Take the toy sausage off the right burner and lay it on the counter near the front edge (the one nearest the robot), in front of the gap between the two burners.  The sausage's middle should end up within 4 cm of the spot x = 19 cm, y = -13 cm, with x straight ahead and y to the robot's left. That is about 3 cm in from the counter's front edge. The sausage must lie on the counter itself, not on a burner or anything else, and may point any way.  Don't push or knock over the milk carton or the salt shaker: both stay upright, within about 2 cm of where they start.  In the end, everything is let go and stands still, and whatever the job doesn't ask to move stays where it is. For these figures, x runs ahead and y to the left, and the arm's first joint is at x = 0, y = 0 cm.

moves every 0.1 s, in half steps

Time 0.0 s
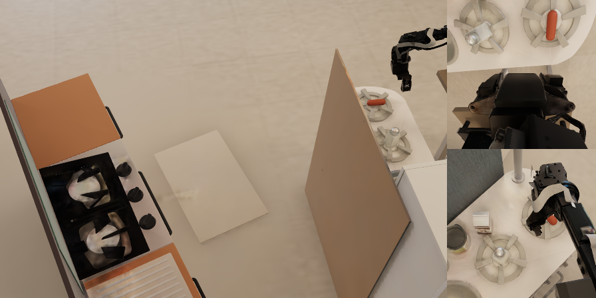C554 R643826549520598490500490401056

R495518520503500506500
R491536543508500514500
R493550552507500511500
R500558556505502507500
R498556552505502507500
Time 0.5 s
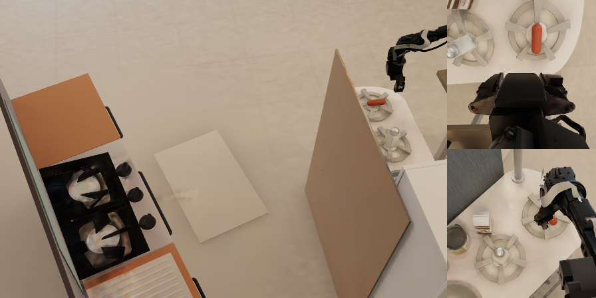C554 R640834556511599494502493400056

R501534533
R502530524503500502500
R498532527506498506500
R502534524504500505500
R503528523502502504500
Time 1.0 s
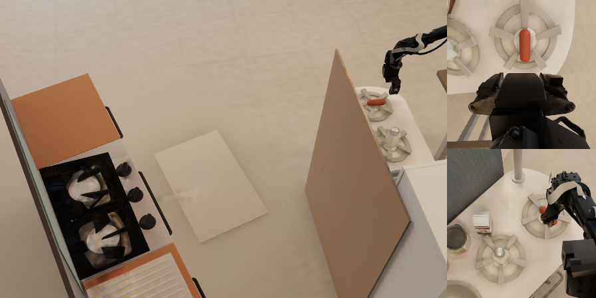C554 R639843562505600497503496400056

R503522518502500504500
R503518515
R503516511503502502500
R503518511502502504500
R504518509502500504500
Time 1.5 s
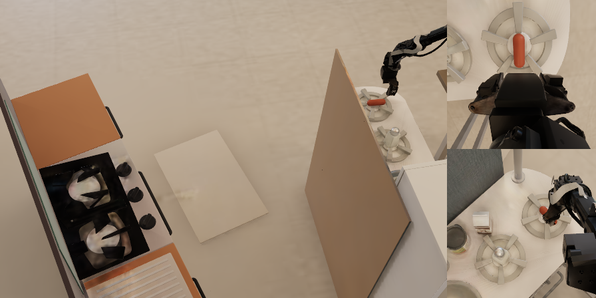C554 R638846564502600499503499400056

R504518509
R505514507502502501500
R509510505
R509506505
R507504504
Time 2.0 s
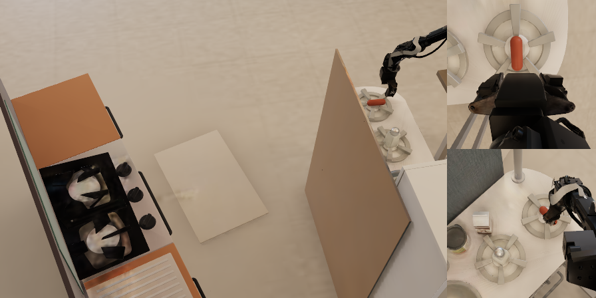C554 R637849565499600500503500400056

R507504504
R507504504
R507504504
R506504506
R507504504
R506504506
R507504504
R507504504
R507504504
R506504506
R506504506
R506504506
R506504506
R506504506
R506504506
R507504504
R505502503
R503502502
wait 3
R498502499500498500492
R492504498500498500492
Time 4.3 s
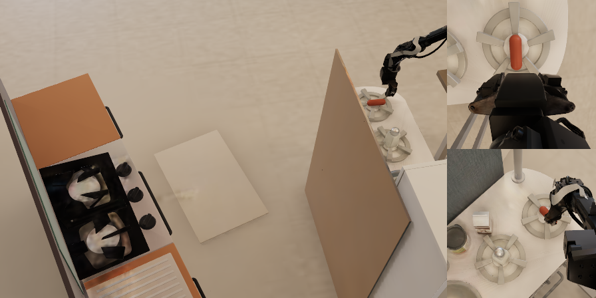C554 R638849565500600500503500400051

R490504497500498500495
R488504493
R485504494
R484502495
R484502491502496501500
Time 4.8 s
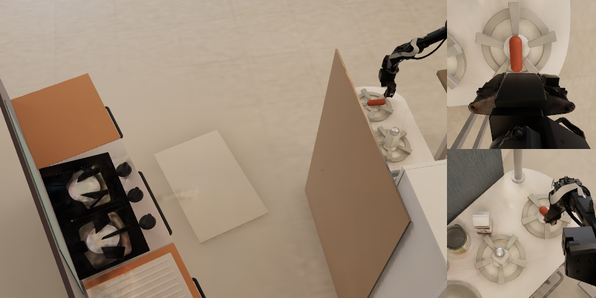C554 R637851565500600499503499400048

R481502489
R482502492
R482502492
R483504490500496500500
R484504491
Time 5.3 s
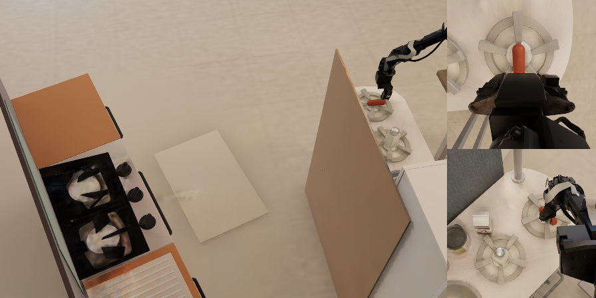C554 R634852563500600500504500400048

R484504491
R483504490
R484504491500496500500
R484506491
R482506492502496501500
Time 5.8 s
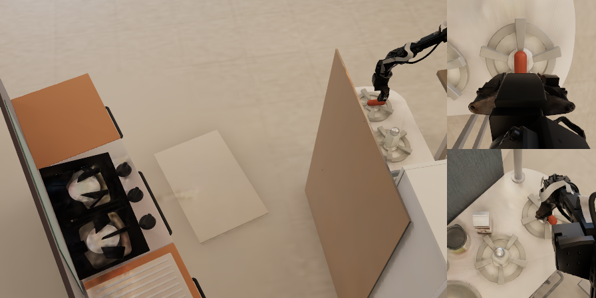C554 R632853563500600500505500400048

R486506492
R487506490500496500500
R486508492
R486508492
R489510491
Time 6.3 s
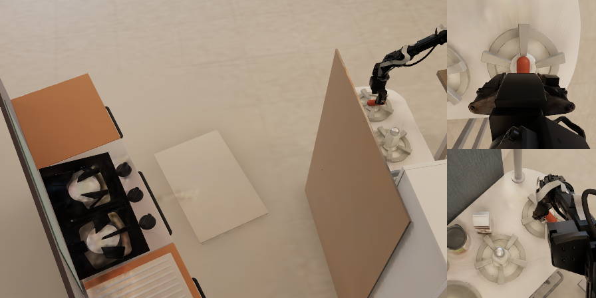C554 R630856561501600499507499400048

R490510494
R490508494
R491510495
R492512498
R493508496
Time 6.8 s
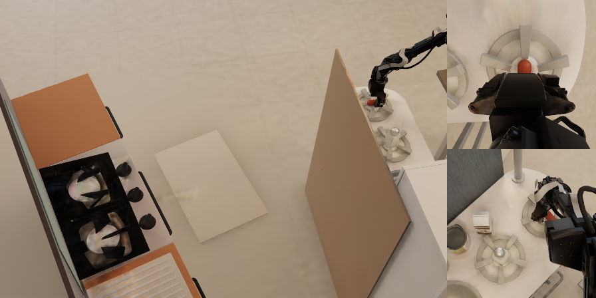C554 R630859561501600499507499400048

R493508496
R490510497
R493510496
R493510496
R493512496
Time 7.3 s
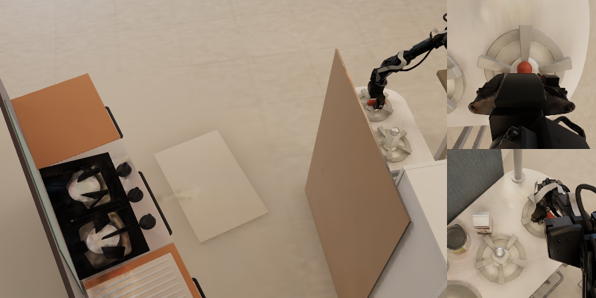C554 R630861561501600499507499400048

R493508496
R493512496
R494516494
R500500500
R500500500500500500500
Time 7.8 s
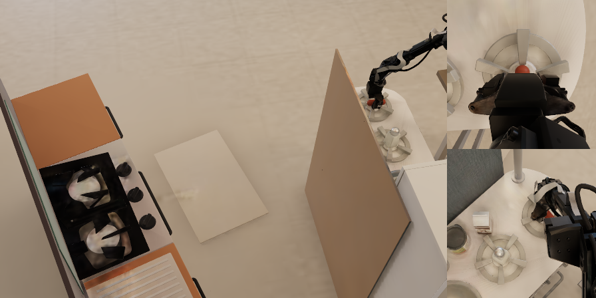C554 R628862562499600500507501400048

R499506497
R497504498
R499504497500500500495
R499502497500500500495
R499504497500498500492
R499504497500498500492
R497502498500500500492
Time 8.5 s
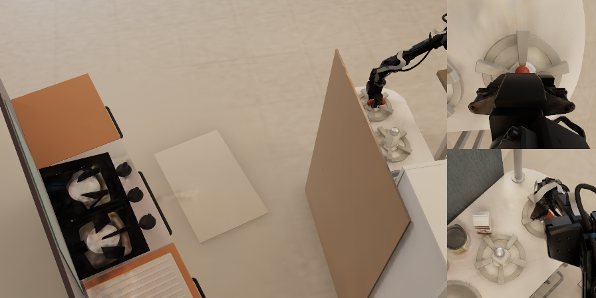C554 R628862562498600501507501400037

R498504496500500500492
R498502499500500500492
R499502497501498498492
R499502497501498498492
R498500496498500499492
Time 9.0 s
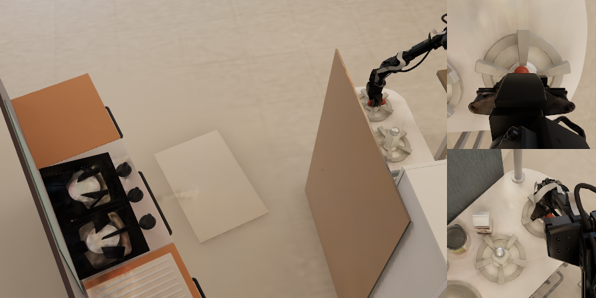C554 R628862561499600500506500400023

R497500498500500500492
R498500499500498500492
R499500497498500499495
R499500495500500500495
R499478495500498500506
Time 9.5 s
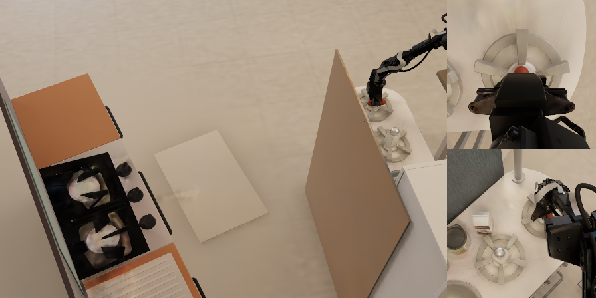C554 R629862562499600500506500400021

R500458496
R512446484
R521436475502496501500
R535454460502494501500
R541470450501492503500
